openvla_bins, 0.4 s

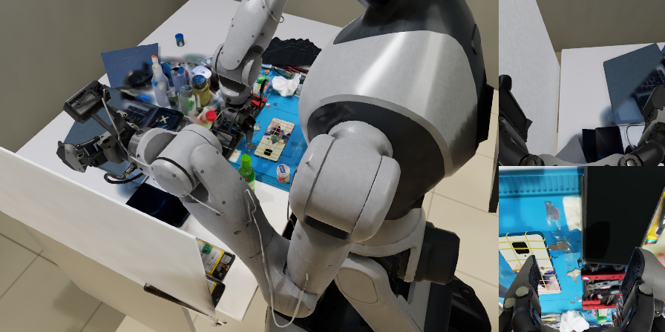R -43 -88 1086, -6 62 78, -90 -37 23, 91. L -308 -65 728, -85 -23 47, 48 -68 55, 121. Camera 868, 0 -62 -78

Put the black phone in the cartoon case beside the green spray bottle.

108 131 121 128 129 130 195 128 128 128 128 128 128 255
